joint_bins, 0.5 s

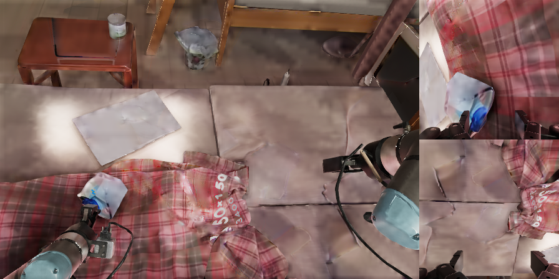R joints 46 -126 111 -95 -71 -42, 376 -422 417, 47 1 -88, -3 100 0, 87. L joints 24 -97 153 -174 -56 -137, 404 156 111, 67 -12 -73, -72 13 -68, 64. Camera -7 1 993, 62 -17 -77, -10 -99 13

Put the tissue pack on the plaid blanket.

128 128 128 128 128 128 254 126 101 120 167 125 123 187
